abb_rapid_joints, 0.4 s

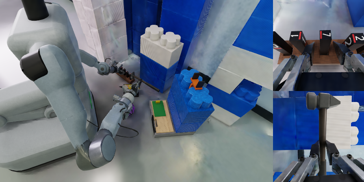R joints -47 41 -45 96 -50 -17 34, 423 -23 292, 76 66 -1, -2 4 100, 14. L joints 76 -54 5 -91 -57 -4 -48, 391 332 71, 67 32 -67, 43 -90 0, 40. Camera 160 -642 1022, 21 58 -79, 94 -35 0
T_ROB_R: MoveAbsJ [-47.3,41.1,-45.2,96.3,-50.3,-17.1,34.3], vmax, fine, tool0;
T_ROB_R: g_MoveTo 14.3;
T_ROB_L: MoveAbsJ [75.6,-54.0,4.7,-91.1,-57.5,-4.4,-47.9], vmax, fine, tool0;
T_ROB_L: g_MoveTo 39.9;

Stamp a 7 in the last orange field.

T_ROB_R: g_MoveTo 0.0;
T_ROB_L: MoveAbsJ [75.2,-54.2,4.9,-91.1,-57.5,-3.3,-48.6], vmax, fine, tool0;
T_ROB_L: g_MoveTo 0.0;
